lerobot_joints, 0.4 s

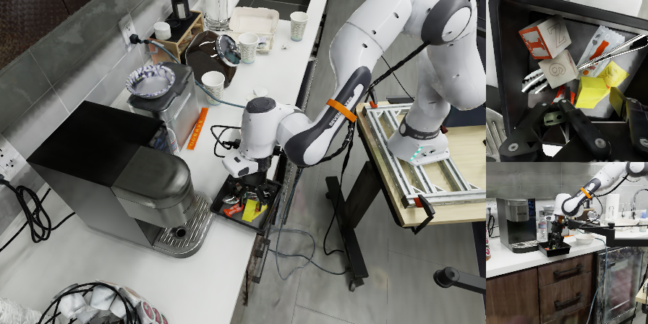R joints 8 31 14 -105 5 144 -58, 630 272 25, 7 22 -97, -95 30 0, 56. Camera 684 716 833, -4 -60 -80, -100 7 0
{"j1.pos": 8.0, "j2.pos": 30.9, "j3.pos": 13.8, "j4.pos": -105.2, "j5.pos": 4.8, "j6.pos": 144.2, "j7.pos": -58.0, "grip.pos": 63}

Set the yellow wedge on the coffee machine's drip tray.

{"j1.pos": 8.0, "j2.pos": 31.0, "j3.pos": 13.8, "j4.pos": -105.1, "j5.pos": 4.8, "j6.pos": 144.1, "j7.pos": -57.9, "grip.pos": 18}
